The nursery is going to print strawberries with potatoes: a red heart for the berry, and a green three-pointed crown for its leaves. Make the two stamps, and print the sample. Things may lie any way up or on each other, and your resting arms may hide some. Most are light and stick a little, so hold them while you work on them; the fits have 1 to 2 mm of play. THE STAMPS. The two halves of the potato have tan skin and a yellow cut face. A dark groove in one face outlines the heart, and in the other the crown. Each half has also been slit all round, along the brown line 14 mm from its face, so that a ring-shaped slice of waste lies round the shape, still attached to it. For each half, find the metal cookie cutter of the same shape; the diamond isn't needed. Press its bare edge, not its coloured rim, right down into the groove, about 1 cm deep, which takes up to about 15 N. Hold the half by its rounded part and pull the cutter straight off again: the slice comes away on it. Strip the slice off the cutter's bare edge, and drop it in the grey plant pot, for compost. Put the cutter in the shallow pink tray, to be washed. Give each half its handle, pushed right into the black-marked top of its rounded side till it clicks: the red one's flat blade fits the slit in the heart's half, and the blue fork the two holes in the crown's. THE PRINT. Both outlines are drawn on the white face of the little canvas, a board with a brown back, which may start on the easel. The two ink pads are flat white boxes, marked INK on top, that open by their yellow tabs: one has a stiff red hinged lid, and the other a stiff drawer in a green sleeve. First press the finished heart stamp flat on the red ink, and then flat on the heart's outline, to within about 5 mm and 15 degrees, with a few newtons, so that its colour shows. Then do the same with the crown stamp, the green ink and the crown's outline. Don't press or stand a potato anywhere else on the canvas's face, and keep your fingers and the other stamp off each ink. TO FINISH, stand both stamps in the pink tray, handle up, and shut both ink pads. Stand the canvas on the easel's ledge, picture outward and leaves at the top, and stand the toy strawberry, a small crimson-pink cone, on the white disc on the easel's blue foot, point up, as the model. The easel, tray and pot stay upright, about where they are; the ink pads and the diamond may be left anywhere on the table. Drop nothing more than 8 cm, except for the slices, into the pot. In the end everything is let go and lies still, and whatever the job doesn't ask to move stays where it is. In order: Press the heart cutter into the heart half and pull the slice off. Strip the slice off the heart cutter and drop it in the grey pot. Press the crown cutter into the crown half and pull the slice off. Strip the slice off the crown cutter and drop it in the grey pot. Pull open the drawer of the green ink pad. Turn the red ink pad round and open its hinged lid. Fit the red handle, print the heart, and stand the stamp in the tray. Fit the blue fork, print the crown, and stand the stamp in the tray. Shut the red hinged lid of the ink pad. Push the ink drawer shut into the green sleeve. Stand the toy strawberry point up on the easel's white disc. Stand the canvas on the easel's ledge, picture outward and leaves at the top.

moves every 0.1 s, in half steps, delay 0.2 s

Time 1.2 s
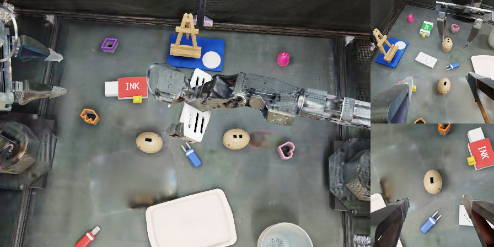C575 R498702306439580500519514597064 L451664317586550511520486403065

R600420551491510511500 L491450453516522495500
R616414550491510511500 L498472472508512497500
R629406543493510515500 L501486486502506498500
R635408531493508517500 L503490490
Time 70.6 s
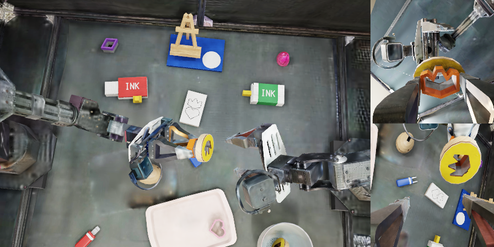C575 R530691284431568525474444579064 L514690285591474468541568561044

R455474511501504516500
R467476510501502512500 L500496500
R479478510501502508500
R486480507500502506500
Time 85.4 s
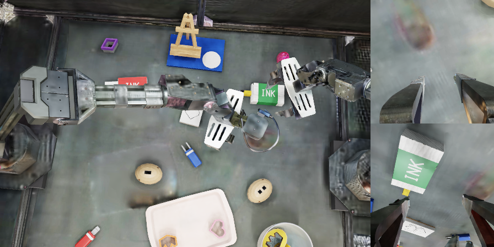C575 R567740329473596502528510404064 L541741305539591484456503410036

R522514529490532501500 L524504607495470492500
R512520523494524500500 L520502587497476492500
R505524516496518500500 L515502575498480494500
R503526514496516500500 L515502567498482494500
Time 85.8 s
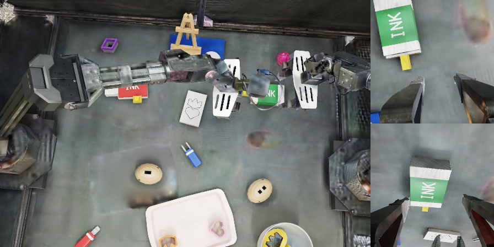C575 R573743335474596503501503400064 L546742329546588492480501402036

R504518506496510498500 L511502543500488494500
R504508502496506498500 L510500521502494496500
L510500503
L508504495
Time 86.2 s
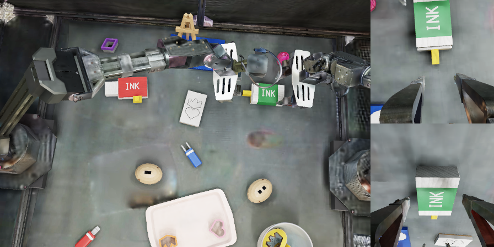C575 R573746338474596503493501400064 L546742339549587495490500400036

L510502495
L508504497
L508500497
L506500496
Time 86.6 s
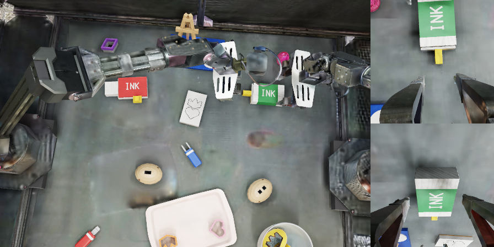C575 R574747338474597503492501400064 L546742340549587496491501400036

L504498496
L504498494
hold
hold
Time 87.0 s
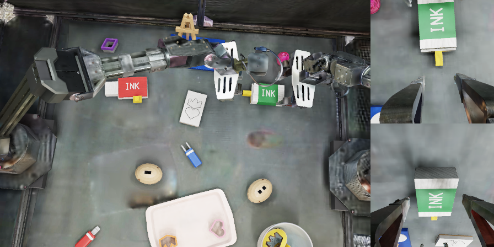C575 R574746338474597502492500400064 L547742340550587496491501400036

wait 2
R494506498502498502500 L516524497
R490514497 L528542494
R490518495 L529548492498502500500
R493514490 L520528493
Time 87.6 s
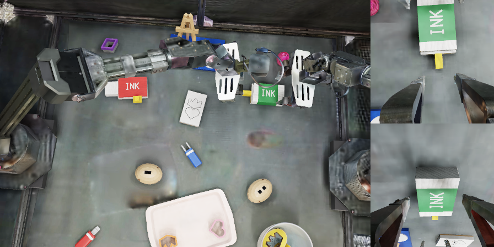C575 R573747338474596503491501400064 L549744340550587496491501400036

R493516488 L516522495
R495518490 L516522497
R497520490 L516524497
R497514490 L510516497
